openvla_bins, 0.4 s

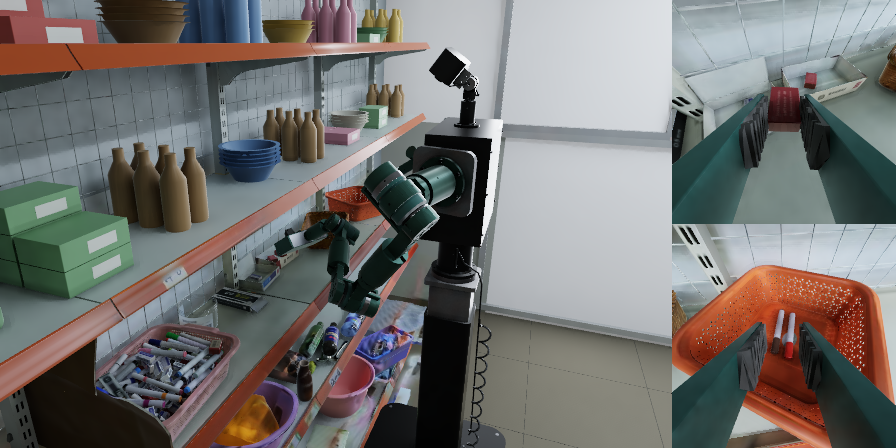R 161 -164 2331, -72 41 56, 48 -29 83, 28. L -180 91 1696, -57 33 75, 72 -24 65, 25. Camera 779, 0 -94 -34

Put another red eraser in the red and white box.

128 128 128 128 128 128 89 132 123 140 128 128 128 0
